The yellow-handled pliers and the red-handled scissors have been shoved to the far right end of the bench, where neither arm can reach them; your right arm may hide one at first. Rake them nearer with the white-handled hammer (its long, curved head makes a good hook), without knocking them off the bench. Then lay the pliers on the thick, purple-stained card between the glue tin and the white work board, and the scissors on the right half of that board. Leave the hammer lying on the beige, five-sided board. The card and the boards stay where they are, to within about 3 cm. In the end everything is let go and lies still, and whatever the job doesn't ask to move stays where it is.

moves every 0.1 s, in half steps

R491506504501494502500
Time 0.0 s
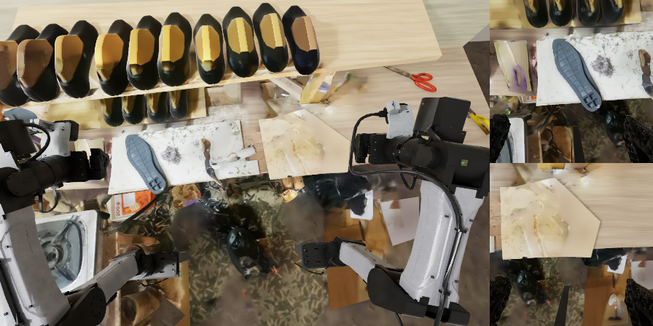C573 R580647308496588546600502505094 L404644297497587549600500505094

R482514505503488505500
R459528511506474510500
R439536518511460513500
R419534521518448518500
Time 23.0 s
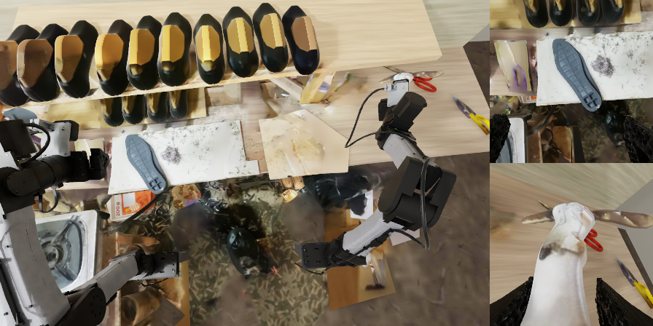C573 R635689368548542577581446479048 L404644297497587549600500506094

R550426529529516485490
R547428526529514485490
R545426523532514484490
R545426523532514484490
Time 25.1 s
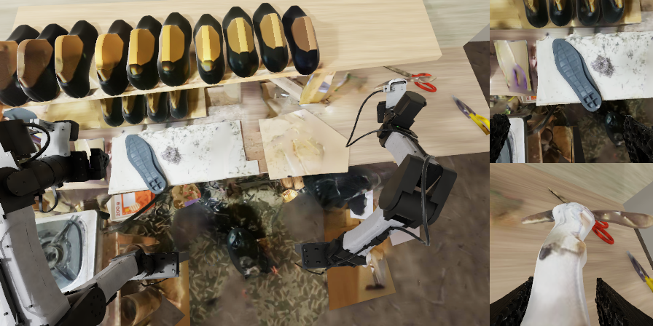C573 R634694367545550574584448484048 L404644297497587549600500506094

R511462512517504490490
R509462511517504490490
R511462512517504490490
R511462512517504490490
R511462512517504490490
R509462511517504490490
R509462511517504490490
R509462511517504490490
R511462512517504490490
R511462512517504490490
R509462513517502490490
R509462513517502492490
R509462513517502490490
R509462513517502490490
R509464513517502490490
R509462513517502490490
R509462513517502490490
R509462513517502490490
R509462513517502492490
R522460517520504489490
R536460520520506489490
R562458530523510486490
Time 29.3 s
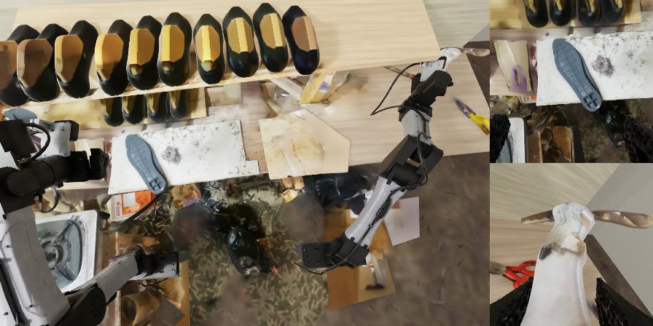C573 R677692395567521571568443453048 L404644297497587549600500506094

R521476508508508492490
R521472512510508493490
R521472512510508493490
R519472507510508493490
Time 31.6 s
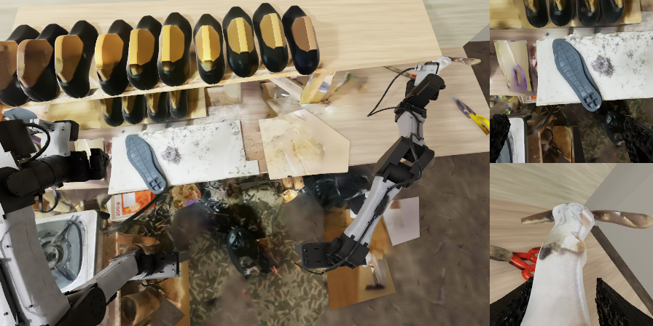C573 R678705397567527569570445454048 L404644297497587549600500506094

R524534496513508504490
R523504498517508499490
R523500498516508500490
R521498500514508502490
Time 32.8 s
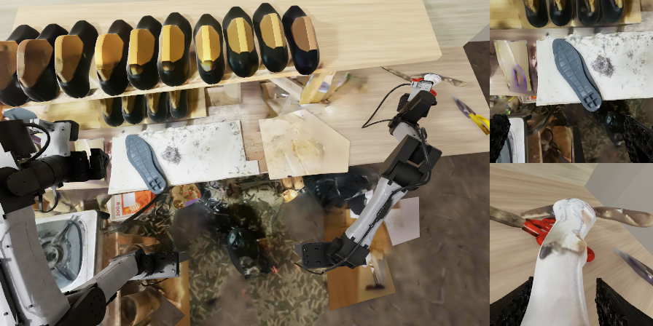C573 R676716386566534567574456449048 L404644297497587549600500506094

R470506436488498505490
R473504442489496503490
R471502442491496502490
R476494454494496500490
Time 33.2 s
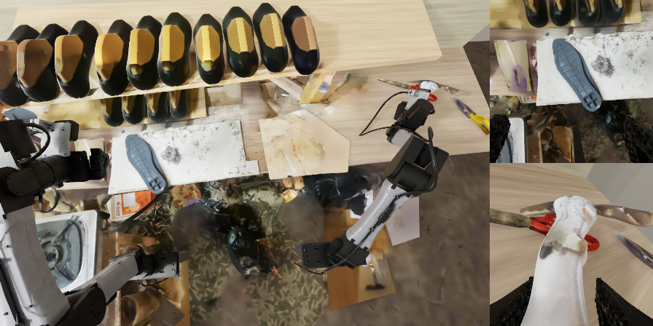C573 R670717376564537567576458451048 L404644297497587549600500506094

R488486476
R496482522502494507490
R497482553506490514490
R499480556506490514490
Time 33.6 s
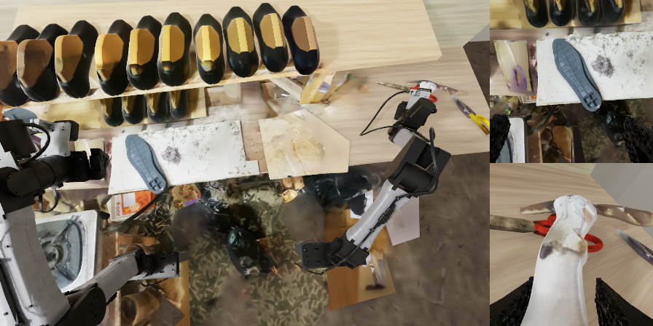C573 R670715378561540568579461452048 L404644297497587549600500506094

R496484574514488516490
R494496579515488521490
R492506573513490520490
R489510576514490525490
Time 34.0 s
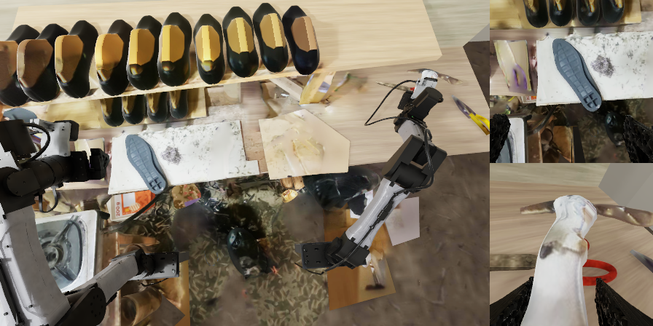C573 R673714388556540573583471452048 L404644297497587549600500506094

R485508583515488529490
R484512572518492538490
R475516551518494547490
R470528525514498552490
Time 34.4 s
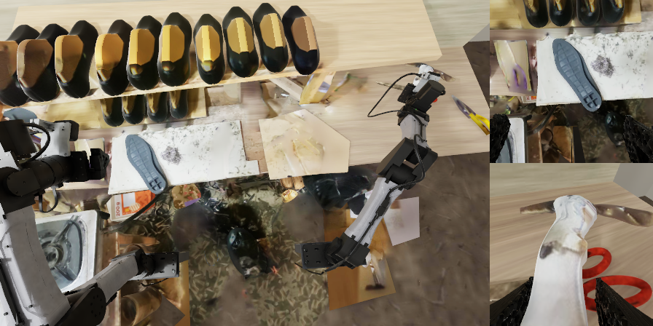C573 R673716396549543576587486452048 L404644297497587549600500506094

R473534513514502554490
R466526501509508542490
R458514494506514531490
R443502482501520519490
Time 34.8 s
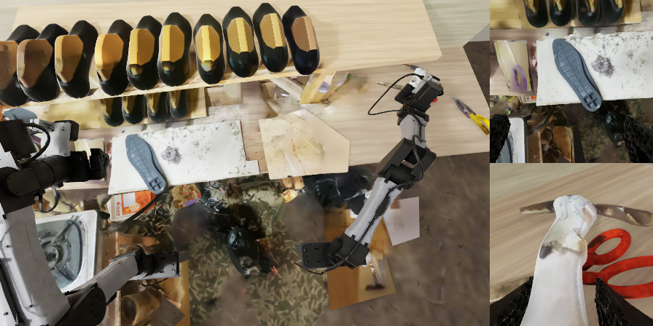C573 R670720396543548577585508447048 L404644297497587549600500506094

R424502468492524514490
R403504460486528513490
R398506457487532511490
R418508460489528509490
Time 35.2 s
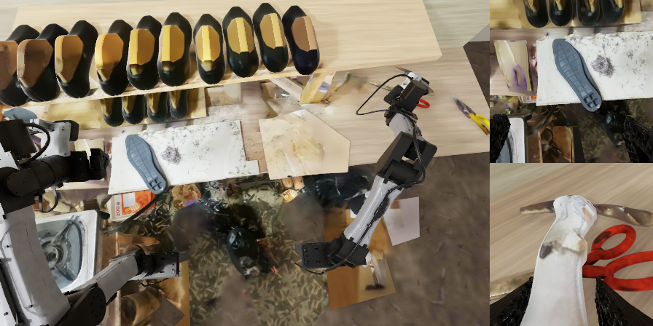C573 R658719392550552570578508438048 L404644297497587549600500506094

R424510454492530508490
R426514446492532506490
R435516442492530506490
R430518439490528506490
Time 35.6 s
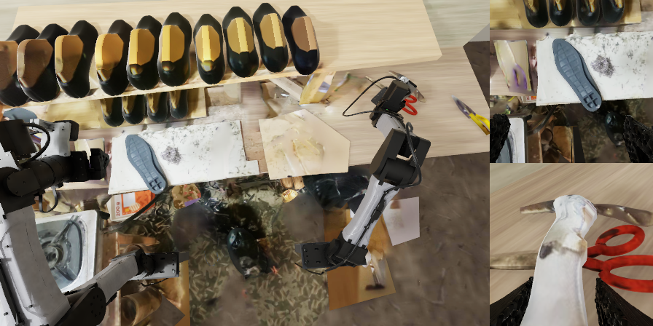C573 R647719388556552564572508431048 L404644297497587549600500506094

R425520435490526506490
R431520435491524504490
R426522431489522503490
R423524428487520501490
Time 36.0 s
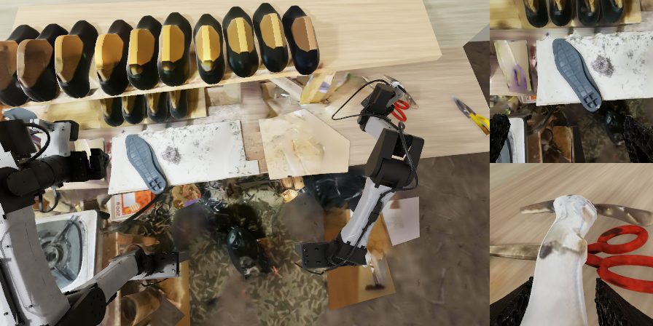C573 R637718383561552560566508425048 L404644297497587549600500506094

R431526429487520503490
R427526426485518500490
R425528419484516500490
R437530422484514500490
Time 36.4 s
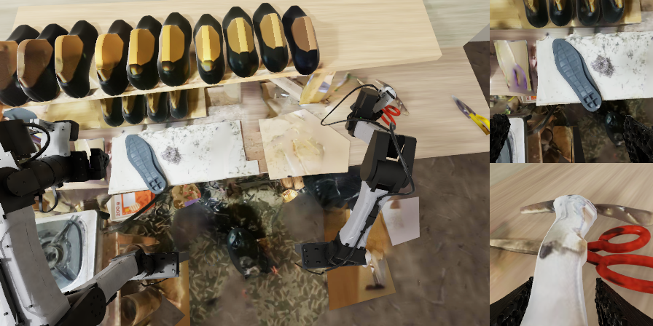C573 R628718378564551558563509423048 L404644297497587549600500506094

R434530419482512499490
R433532415482510497490
R444532420480510496490
R451524424474506489490
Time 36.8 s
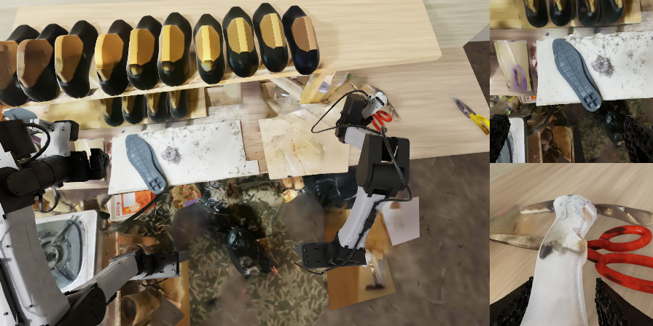C573 R618718372565551557562509422048 L404644297497587549600500506094

R458516428468504481490
R468502429459502470490
R477486433451500461490
R488472439447500452490
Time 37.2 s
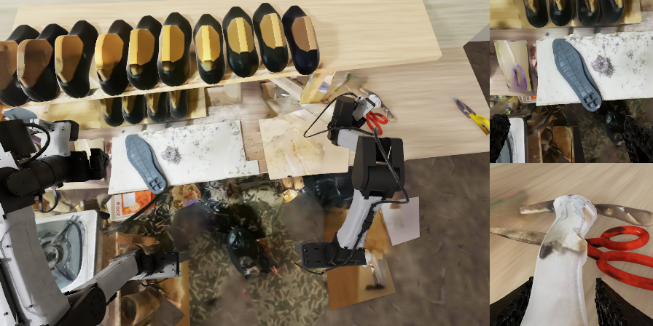C573 R611718368567551555565496424048 L404644297497587549600500506094

R498456439446500447490
R513442439447500444490
R523426442452502441490
R542416441455502439490
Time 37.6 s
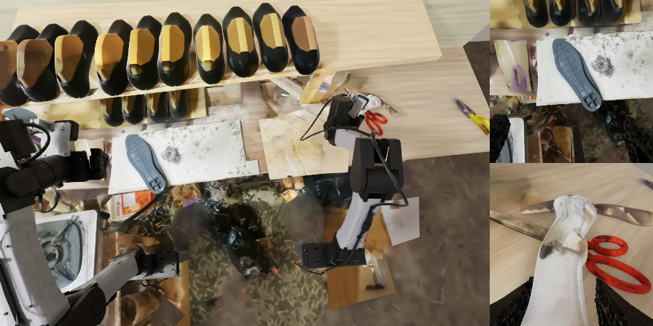C573 R610715365571548551568470433048 L404644297497587549600500506094

R556408441459504439490
R573402446467502441490
R588394452476500445490
R606394455488498453490
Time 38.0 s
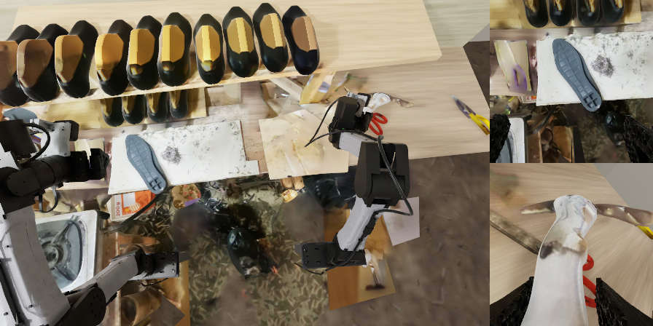C573 R617708362576541550564445447048 L404644297497587549600500506094

R611398461496494463490
R587410473501492473490
R574420481504484480490
R568428488506478487490
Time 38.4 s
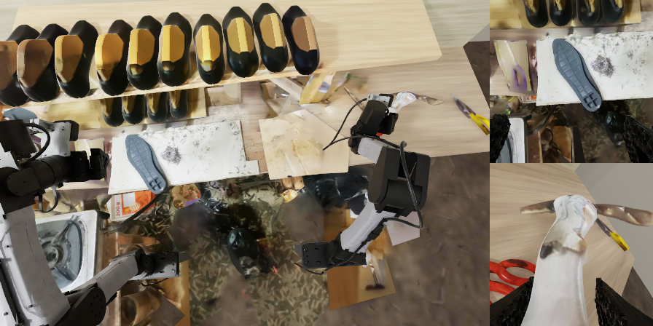C573 R633701357578536552561437452048 L404644297497587549600500506094

R567432490509474490490
R570432489510474493490
R566432487511476491490
R554430492513476491490
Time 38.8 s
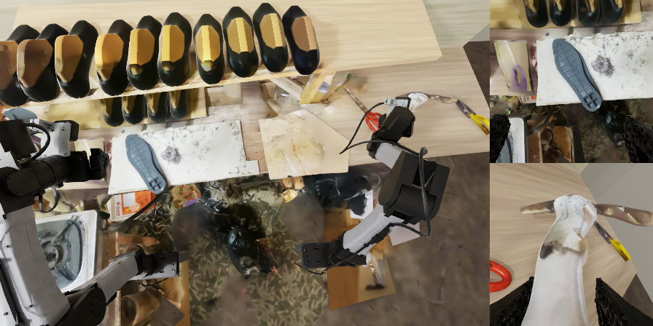C573 R646700354571539558567438459048 L404644297497587549600500506094

R537428500513478489490
R524428505515480490490
R518424509516482488490
R516420509518486488490
